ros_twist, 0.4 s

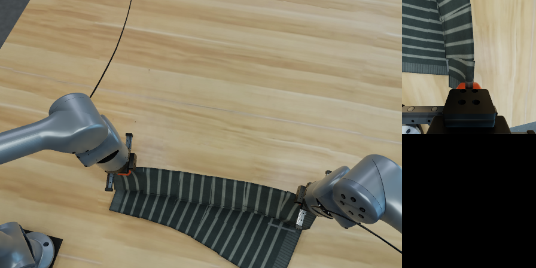R 228 -198 173, 19 -2 -98, 97 -13 19, 12. L 228 213 142, 10 1 -99, 98 16 11, 12. Camera 28 -7 918, 38 8 -92, 20 -98 0

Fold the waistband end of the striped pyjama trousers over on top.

right_twist: {linear: {x: 0.013, y: 0.000, z: -0.002}, angular: {x: 0.00, y: 0.00, z: 0.04}}
right_gripper: {position: 0.000}
left_twist: {linear: {x: 0.013, y: 0.000, z: 0.000}, angular: {x: 0.00, y: 0.02, z: -0.03}}
left_gripper: {position: 0.000}
